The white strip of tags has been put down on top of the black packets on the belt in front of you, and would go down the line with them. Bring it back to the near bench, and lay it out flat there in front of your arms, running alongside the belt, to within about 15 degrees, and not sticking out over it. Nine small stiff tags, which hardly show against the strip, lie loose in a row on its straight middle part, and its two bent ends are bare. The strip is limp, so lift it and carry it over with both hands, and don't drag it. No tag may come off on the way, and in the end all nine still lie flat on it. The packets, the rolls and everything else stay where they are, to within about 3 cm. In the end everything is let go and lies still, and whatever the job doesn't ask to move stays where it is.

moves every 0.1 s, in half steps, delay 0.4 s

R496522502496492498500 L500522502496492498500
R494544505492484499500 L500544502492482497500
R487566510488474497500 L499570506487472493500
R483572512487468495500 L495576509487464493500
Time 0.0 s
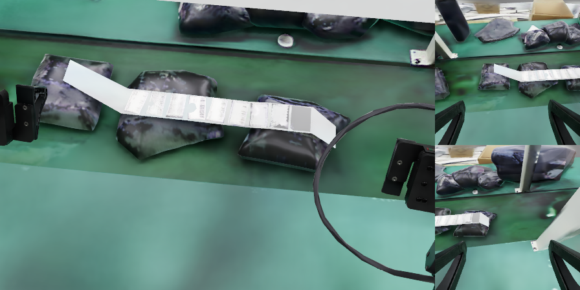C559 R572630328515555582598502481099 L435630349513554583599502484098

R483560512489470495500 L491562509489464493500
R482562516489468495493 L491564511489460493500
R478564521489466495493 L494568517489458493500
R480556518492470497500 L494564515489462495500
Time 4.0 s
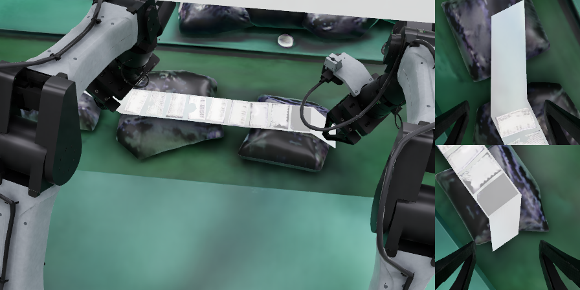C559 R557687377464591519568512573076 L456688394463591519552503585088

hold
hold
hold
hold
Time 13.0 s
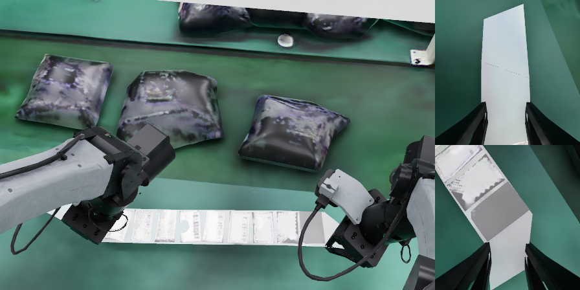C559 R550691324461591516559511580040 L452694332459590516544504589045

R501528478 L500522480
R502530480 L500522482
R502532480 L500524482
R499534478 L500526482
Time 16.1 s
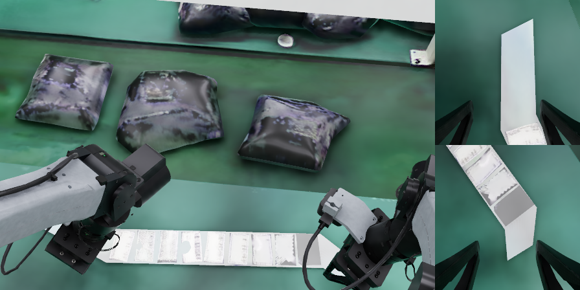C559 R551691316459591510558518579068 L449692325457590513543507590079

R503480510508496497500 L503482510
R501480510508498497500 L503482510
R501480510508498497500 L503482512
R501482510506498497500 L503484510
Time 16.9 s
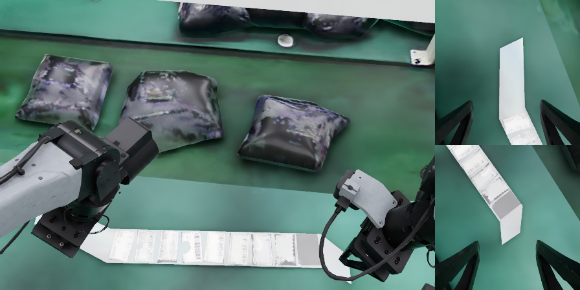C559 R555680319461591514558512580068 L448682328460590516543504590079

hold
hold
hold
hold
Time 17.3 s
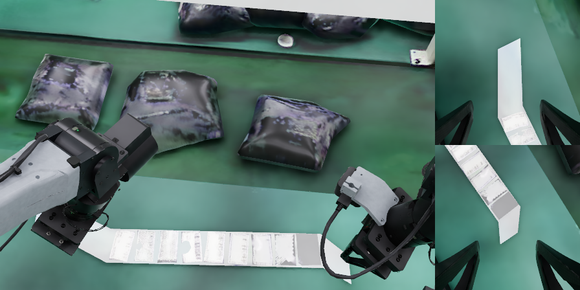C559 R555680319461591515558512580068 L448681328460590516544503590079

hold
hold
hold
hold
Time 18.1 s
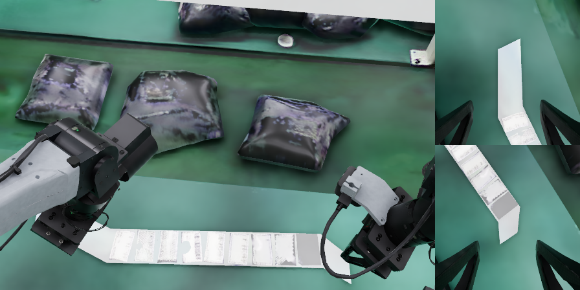C559 R555679319461591515558512580068 L448681328460590516544503590079

done
